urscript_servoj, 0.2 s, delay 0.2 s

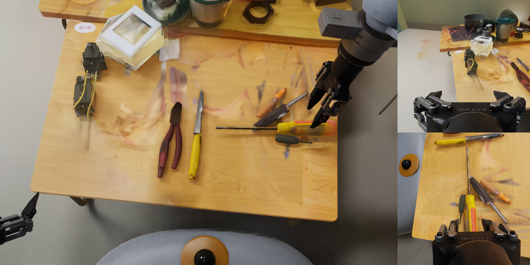R joints 20 46 -80 71 32 -22 -74, 459 -224 60, -30 26 -92, 95 -1 -31, 47. L joints 115 -80 -74 -137 -14 33 44, 304 329 153, 79 -21 -57, -27 -96 -3, 102. Camera 98 10 979, 34 -1 -94, -2 -100 0
servoj([0.3412, 0.8088, -1.4038, 1.2371, 0.5629, -0.3754, -1.2929]) # right
rq_move(138) # right
servoj([2.0048, -1.3942, -1.2828, -2.3854, -0.2358, 0.5815, 0.7666]) # left
rq_move(0) # left

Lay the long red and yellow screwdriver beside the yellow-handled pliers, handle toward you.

servoj([0.3571, 0.8088, -1.4307, 1.2393, 0.5842, -0.3725, -1.2801]) # right
rq_move(136) # right
